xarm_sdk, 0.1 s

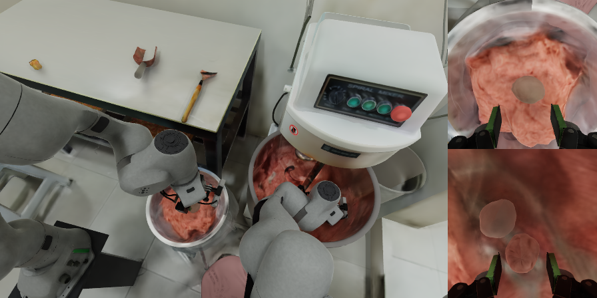R 395 -363 371, 12 -17 -98, -99 -13 -10, 59. L 249 123 632, -3 -1 -100, -100 4 3, 64. Camera 40 -43 1353, 51 12 -85, 24 -97 0
right.set_servo_cartesian([395.4, -363.5, 371.4, -174.4, -10.7, -83.4])
right.set_gripper_position(574)
left.set_servo_cartesian([248.6, 122.6, 632.1, 178.3, -0.9, -92.1])
left.set_gripper_position(618)

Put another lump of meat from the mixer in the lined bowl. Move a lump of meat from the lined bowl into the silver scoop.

right.set_servo_cartesian([399.1, -366.6, 355.0, -174.7, -10.7, -83.3])
right.set_gripper_position(569)
left.set_servo_cartesian([242.8, 115.0, 593.0, 175.5, -2.1, -94.9])
left.set_gripper_position(619)
